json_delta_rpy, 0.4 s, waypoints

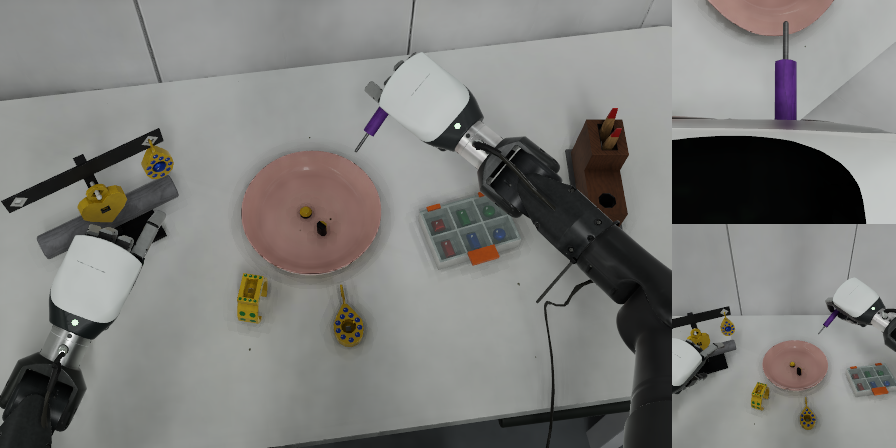R 646 -107 159, 45 28 -85, 42 77 47, 15, tips -57 136 171, -53 173 165, -41 122 106, -58 127 97, -85 124 93. L 500 243 105, 71 -24 -67, 47 -54 70, 85, tips -4 99 189, -5 206 180, 5 124 115, 23 129 113, 45 130 116. Camera -3 63 1093, 45 -7 -89, -14 -99 0

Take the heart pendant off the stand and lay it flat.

{"right": {"position": {"x": -0.1, "y": 0.1, "z": -0.1}, "grip": 0.00, "thumb": {"thumb_x": 0.0, "thumb_y": -0.1, "thumb_z": 0.0}, "index": {"index_x": 0.2, "index_y": -0.8, "index_z": -0.2}}, "left": {"position": {"x": 34.0, "y": 42.8, "z": 19.2}, "rotation": {"roll": 9.8, "pitch": -16.5, "yaw": -1.4}, "thumb": {"thumb_x": 0.0, "thumb_y": 0.1, "thumb_z": 0.0}}}
